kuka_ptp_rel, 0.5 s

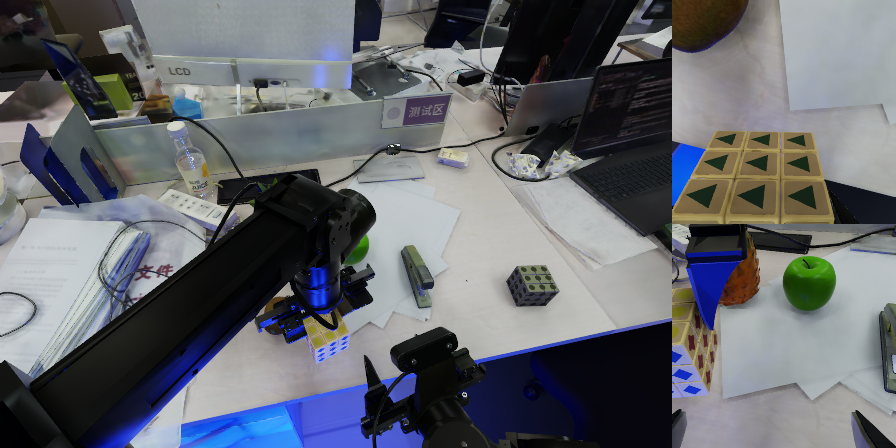R joints 68 66 22 12 52 27, 230 -88 119, 91 19 -36, 20 -98 -3, 80. L joints -45 123 119 -84 -2 -62, 295 5 118, 0 1 -100, 28 -96 -1, 56. Camera 75 25 603, 64 -12 -76, -19 -98 0

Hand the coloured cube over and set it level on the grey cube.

R: PTP_REL {A1 7.99, A2 11.14, A3 6.98, A4 4.58, A5 3.96, A6 0.25}
R: GRIP(87.2)
L: GRIP(45.3)
